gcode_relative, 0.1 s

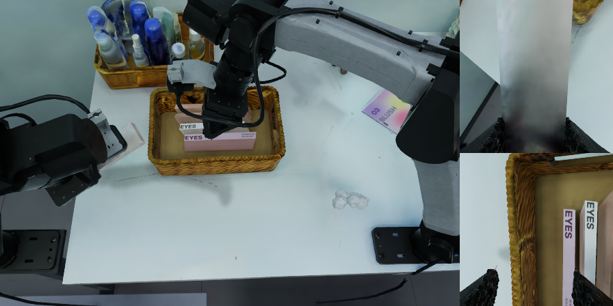R 198 13 146, -24 33 -91, 97 -2 -26, 57. L 117 222 147, 41 -10 -91, -78 -56 -29, 42. Camera -120 5 716, 41 -4 -91, -2 -100 3

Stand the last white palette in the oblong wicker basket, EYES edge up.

T1 G91 G1 X-3.1 Y7.6 Z6.8 A0.9 B4.4 C-1.9 S61.8
T2 G91 G1 X-3.4 Y-9.0 Z3.5 A1.2 B-1.7 C-6.7 S35.1
